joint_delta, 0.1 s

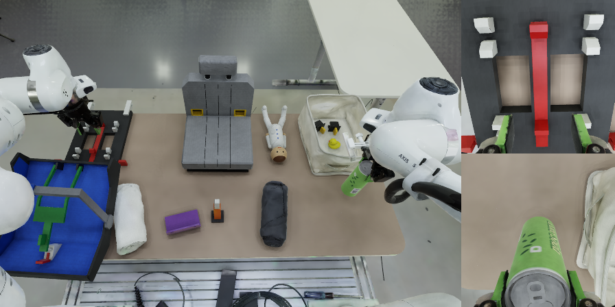R joints 11 -28 -12 -139 -7 111 -88, 401 -436 188, 0 0 -100, 100 4 0, 55. L joints 5 17 3 -102 -1 119 9, 632 482 92, 0 0 -100, -3 -100 0, 56. Camera 0 2 897, 55 -3 -83, -2 -100 3

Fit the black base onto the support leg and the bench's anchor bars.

R500500500500500500500460 L499505501504501500497499
